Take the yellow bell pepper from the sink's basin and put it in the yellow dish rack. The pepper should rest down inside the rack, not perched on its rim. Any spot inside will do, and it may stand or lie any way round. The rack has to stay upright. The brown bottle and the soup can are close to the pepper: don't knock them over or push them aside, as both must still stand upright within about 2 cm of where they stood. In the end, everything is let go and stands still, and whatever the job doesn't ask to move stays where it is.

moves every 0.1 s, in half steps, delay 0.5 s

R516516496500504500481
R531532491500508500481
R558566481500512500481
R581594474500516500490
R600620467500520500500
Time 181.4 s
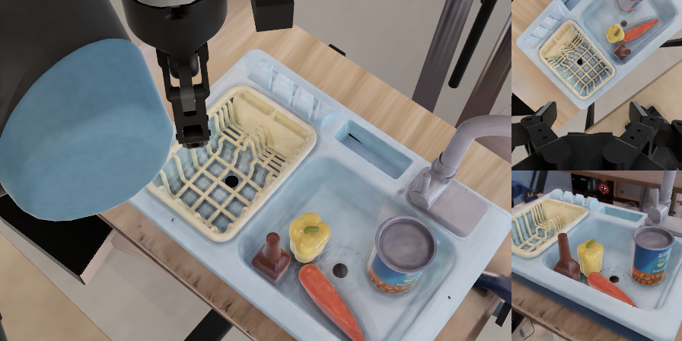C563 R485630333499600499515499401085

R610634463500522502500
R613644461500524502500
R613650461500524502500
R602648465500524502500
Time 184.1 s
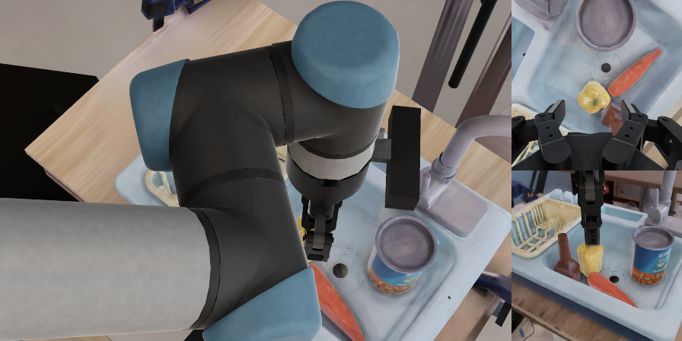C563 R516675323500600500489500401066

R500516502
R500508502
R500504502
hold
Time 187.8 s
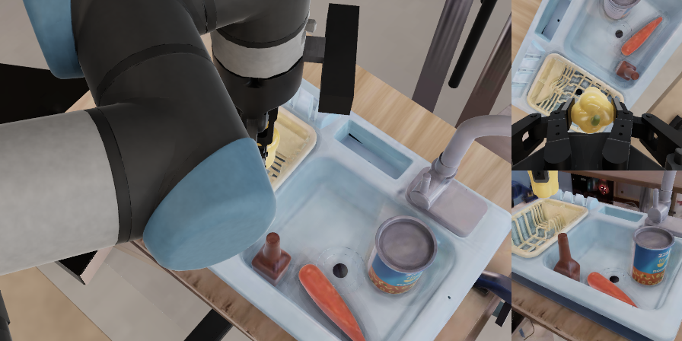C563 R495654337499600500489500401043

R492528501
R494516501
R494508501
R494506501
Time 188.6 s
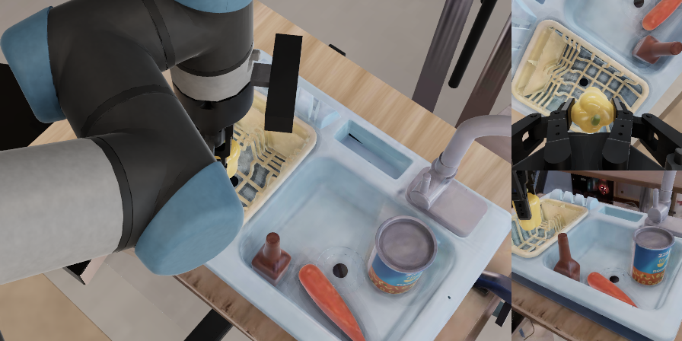C563 R489670340499600500489500401043

hold
hold
hold
R502520500
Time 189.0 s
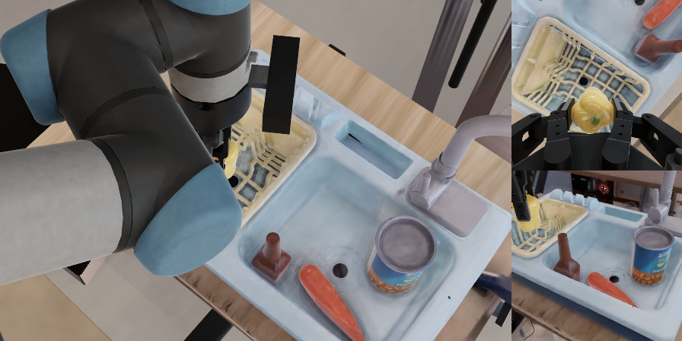C563 R489671340499600500489500401043

R502542500
R502560502
R502574502502500498490
R502568500
R500560500
R500542500
R500528500
R500516500
R500508500
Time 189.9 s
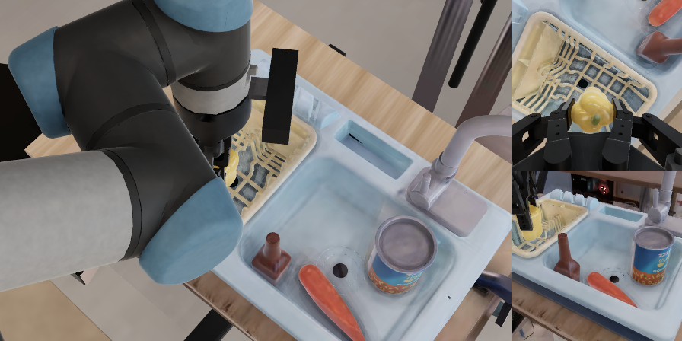C563 R489677341499600500489500401043

R500504500
hold
R500502500500500500519
R500500500500500500519
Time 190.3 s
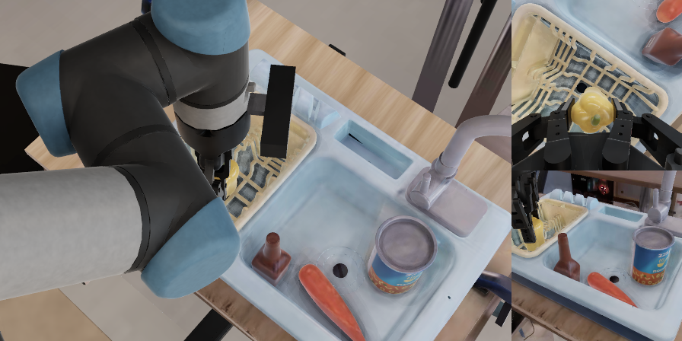C563 R489683341500600501489501401043

R500500500500500500519
R500500500500500500519
R500500500500500500515
hold
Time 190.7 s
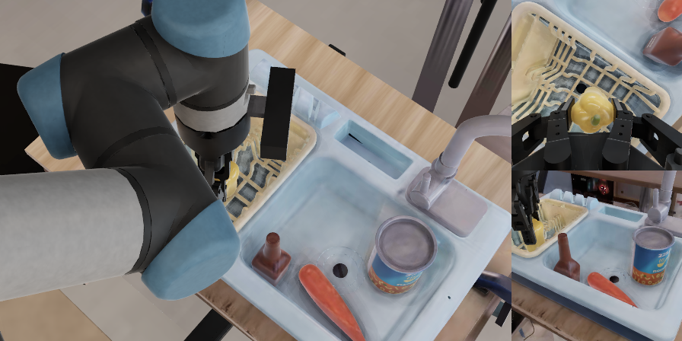C563 R489683341500600501489501401043

hold
hold
hold
hold
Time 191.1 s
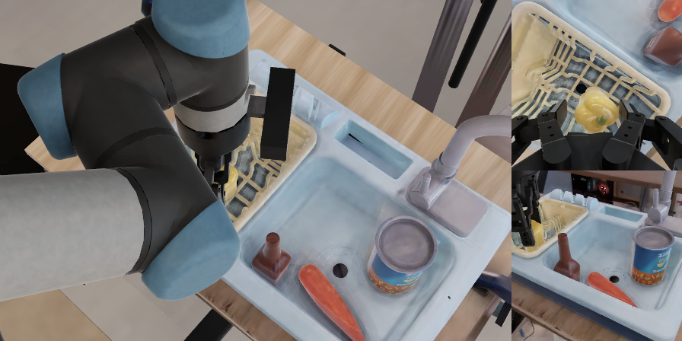C563 R489683341500600501489501401062

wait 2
R500484500
R500470500
R500438500
R502410500
R502380502
R502358502
R502362502500500500523
R502374500500500500523
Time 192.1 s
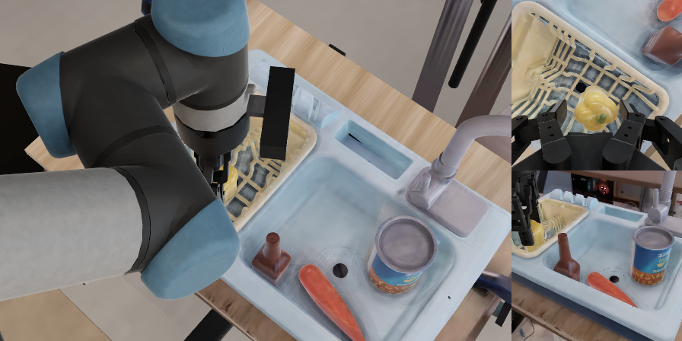C563 R488682341500600500489500401063

R502408500502500500523
R502440500502500500522
R502464500502500498508
R502480500
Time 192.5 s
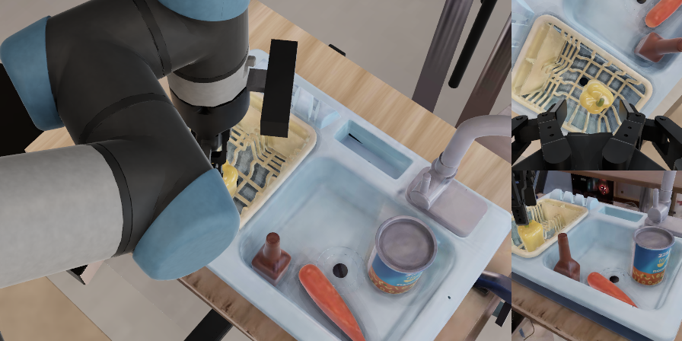C563 R488670341500600500489500401063

R502488500
R502490502
R504492501
R502496500
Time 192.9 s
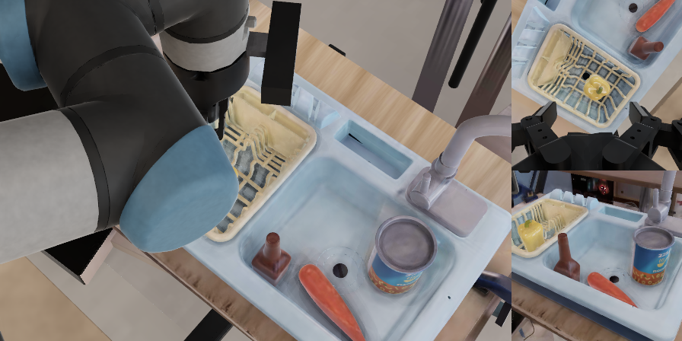C563 R488659341499600500489500401085

R502498500
hold
hold
hold
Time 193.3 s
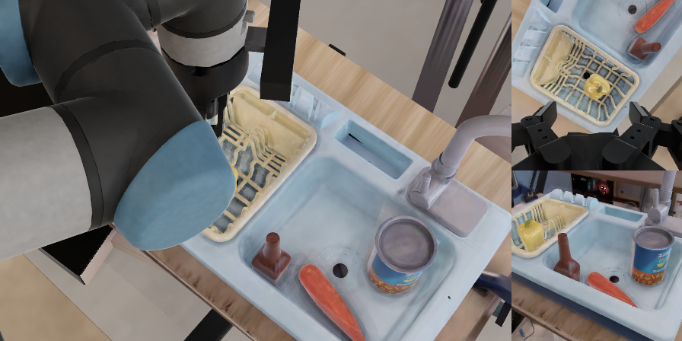C563 R488657341500600501489501401085

hold
hold
hold
hold
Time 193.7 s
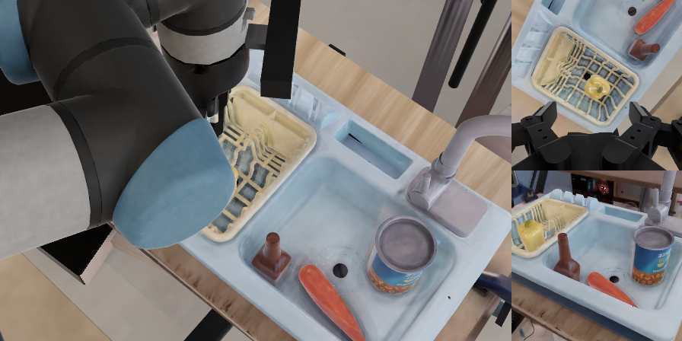C563 R489656341500600501489501401085

hold
hold
hold
hold
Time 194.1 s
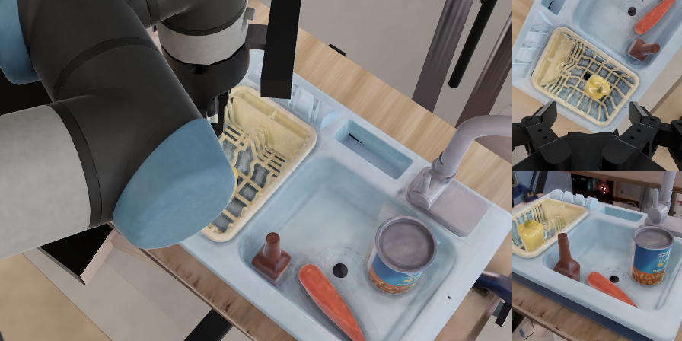C563 R489656341500600501489501401085

hold
hold
hold
hold
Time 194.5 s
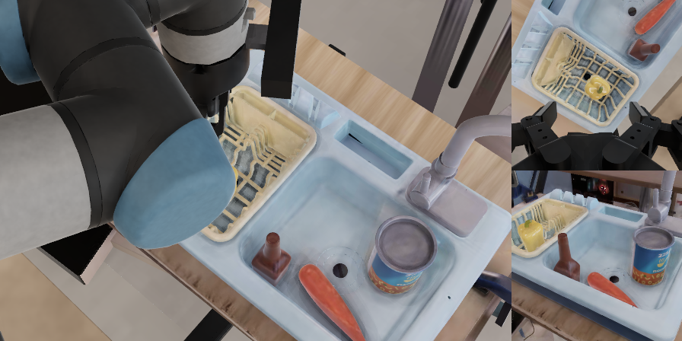C563 R489656341500600501489501401085

done
